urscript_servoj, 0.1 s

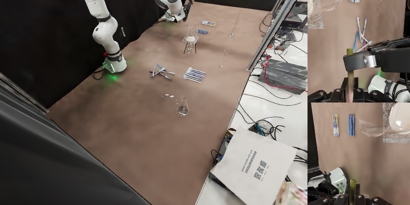R joints 20 -2 26 -131 69 135 -11, 318 -12 302, -22 73 -65, 1 -66 -75, 9. L joints -54 -7 -8 -138 -81 159 9, 279 -6 303, 2 -75 -66, 1 -66 75, 12. Camera 886 -1148 840, -38 45 -81, 82 56 -8
servoj([0.3555, -0.0267, 0.4543, -2.2780, 1.2110, 2.3642, -0.1882]) # right
rq_move(230) # right
servoj([-0.9379, -0.1136, -0.1402, -2.4097, -1.4102, 2.7696, 0.1552]) # left
rq_move(221) # left

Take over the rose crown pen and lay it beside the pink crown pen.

rq_move(255) # right
servoj([-0.9376, -0.1136, -0.1402, -2.4101, -1.4119, 2.7698, 0.1552]) # left
rq_move(255) # left
